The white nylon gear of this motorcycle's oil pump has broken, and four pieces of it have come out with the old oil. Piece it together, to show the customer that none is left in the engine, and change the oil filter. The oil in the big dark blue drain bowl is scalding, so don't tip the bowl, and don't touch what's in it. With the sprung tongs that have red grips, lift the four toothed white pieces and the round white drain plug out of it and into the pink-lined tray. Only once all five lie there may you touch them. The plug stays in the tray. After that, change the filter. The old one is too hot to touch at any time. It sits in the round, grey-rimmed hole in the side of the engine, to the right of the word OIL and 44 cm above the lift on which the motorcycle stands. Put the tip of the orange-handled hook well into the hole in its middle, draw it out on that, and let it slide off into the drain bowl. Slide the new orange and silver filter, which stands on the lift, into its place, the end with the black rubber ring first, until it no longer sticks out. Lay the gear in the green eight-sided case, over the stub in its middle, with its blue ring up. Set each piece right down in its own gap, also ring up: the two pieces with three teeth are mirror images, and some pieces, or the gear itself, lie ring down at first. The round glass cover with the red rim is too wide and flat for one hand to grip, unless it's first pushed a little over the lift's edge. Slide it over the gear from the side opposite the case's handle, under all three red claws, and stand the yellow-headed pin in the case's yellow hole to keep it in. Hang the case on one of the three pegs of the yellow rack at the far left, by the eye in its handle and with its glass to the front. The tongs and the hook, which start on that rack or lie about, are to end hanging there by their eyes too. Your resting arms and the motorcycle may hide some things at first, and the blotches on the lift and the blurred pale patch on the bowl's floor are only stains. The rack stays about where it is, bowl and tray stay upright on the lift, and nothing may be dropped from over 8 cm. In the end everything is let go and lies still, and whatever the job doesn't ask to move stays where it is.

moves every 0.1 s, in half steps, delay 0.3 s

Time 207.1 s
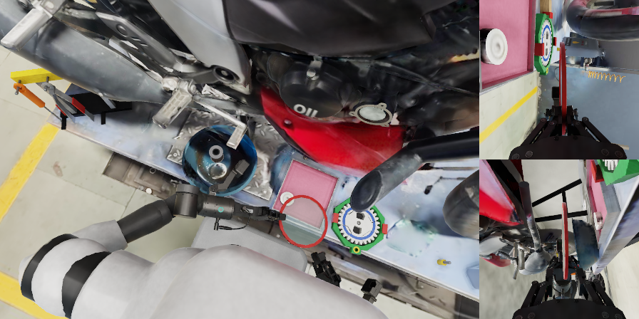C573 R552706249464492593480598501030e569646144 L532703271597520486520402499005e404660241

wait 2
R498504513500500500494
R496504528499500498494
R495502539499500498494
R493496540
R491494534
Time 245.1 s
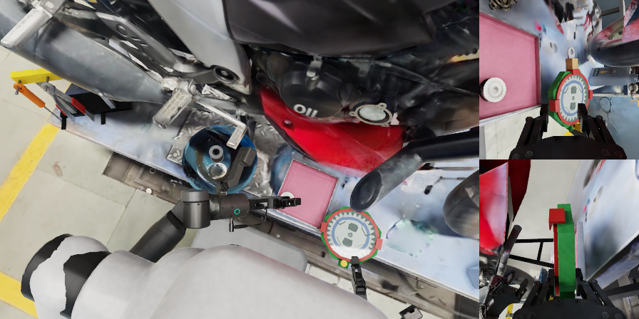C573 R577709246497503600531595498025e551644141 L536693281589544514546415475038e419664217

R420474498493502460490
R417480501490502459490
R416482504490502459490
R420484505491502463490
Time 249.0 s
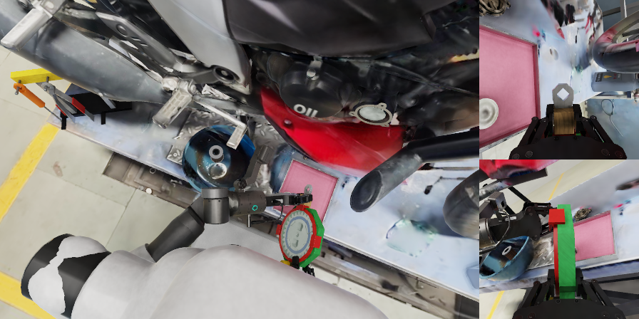C573 R540698246506517598585551486035e530624134 L546700284589544514546415473024e427669223

R501504498 L502496501
R501504498 L502496501
R500502487 L502496501
R499500475 L502496501
R499500461e533480484 L502496501
R499502454e541478482 L502496501
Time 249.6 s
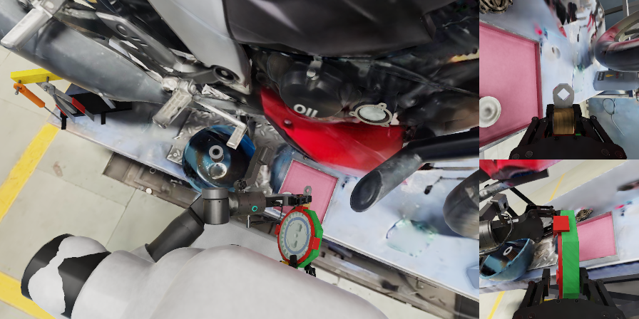C573 R540698246505517598585550487038e531624134 L546700284589544514546415473024e426669223

R495506462 L502496501
R496506472
R497506484
R499508490
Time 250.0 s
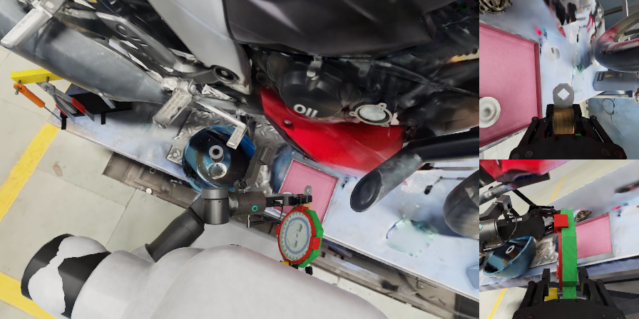C573 R539697239506516599585550487038e535620131 L547699284589544514546415473024e427669223

R500508494
R500508494
R500508494
R501506496
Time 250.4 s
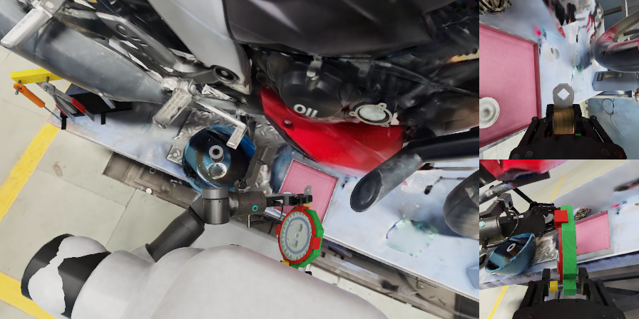C573 R539697238506517598585550487038e536619131 L547699284589544514546415474024e427669223

R501506496
R501506496
R501506496
R501506498
R501504498
R501504498
R501504498
R501504498
R501504498
R501504498
R501504498
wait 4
L482490503499502498490
L466480504500504494490
L432468511504506491490
L412460511503508489490
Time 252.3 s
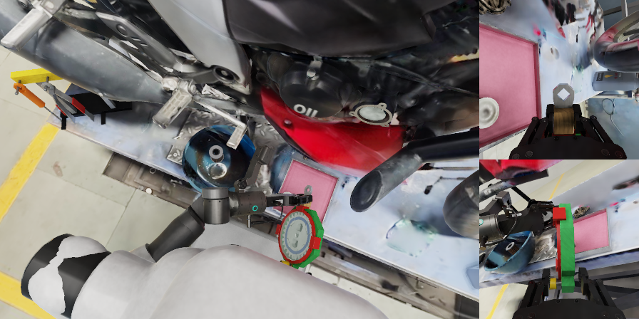C573 R539697237506517598585550486038e536619131 L546698284590543513544414474024e424668223

L397454518504508486490
L394452516504510484490
L392456515505510488490
L390456516505508488490
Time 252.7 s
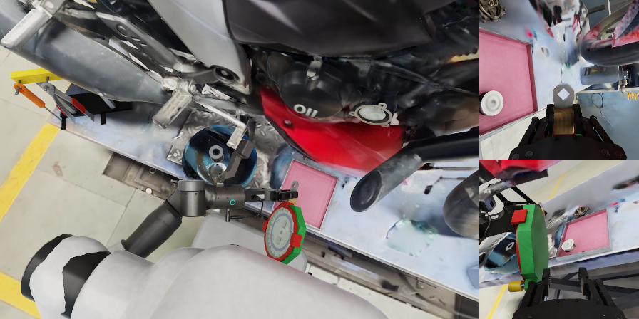C573 R539697237506517598585550486038e536619131 L531688286594532508533411470024e412662224

L389464518504502493490
L385476519503498497490
L383490520505492503490
L380504523505486509490
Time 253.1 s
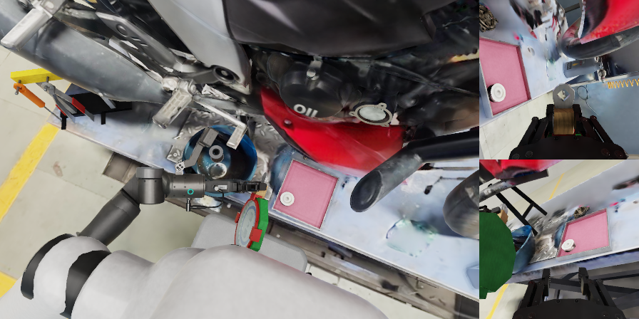C573 R539697237506517598585550486038e536619131 L510678289597522504522409466024e397651224

L380520525504478515490
L380530525504474520490
L383532526507470523490e499436438
L381530528510468526490e507442440
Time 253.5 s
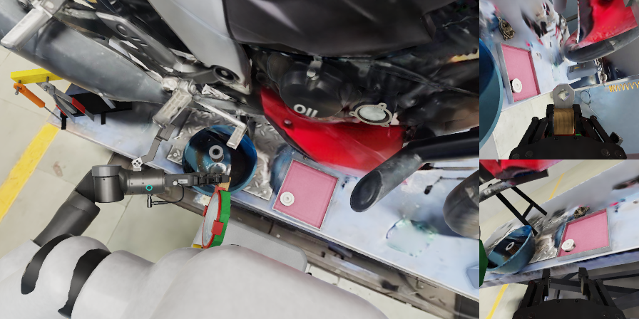C573 R539697237506517598585550486038e536619131 L490676293596524512526411464024e390639218

L384522530512470528490
L383512534517472528490
L385500540524474531490
L387490541528476531490e537490449
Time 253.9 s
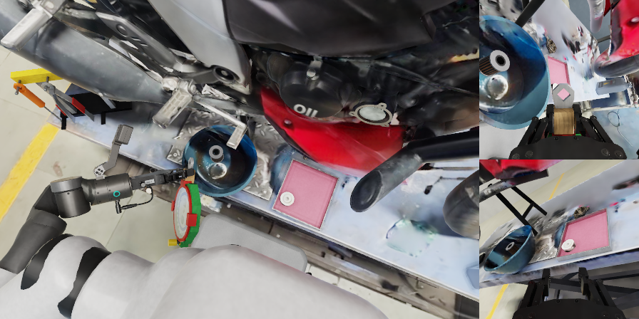C573 R539697237506517598585550486038e536619131 L465682300585538536550420466024e391627204

L394480544530478533490e541504455
L397472547532480532490
L401468548534482532490
L401470546532482532490
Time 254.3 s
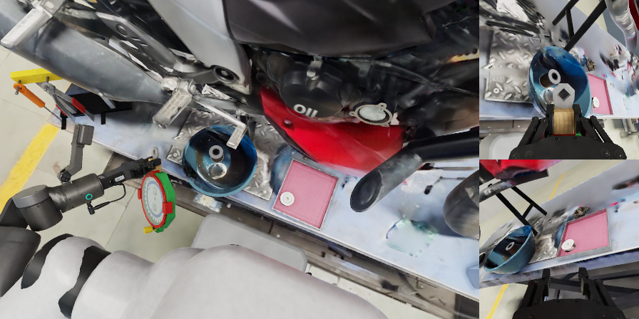C573 R539697237506517598585550486038e536619131 L442681308568546557572441463024e396623195

L410478547534478530490e537534483
L419480551535476527490e542548488
L437486554537472518490
L449492553538472516490
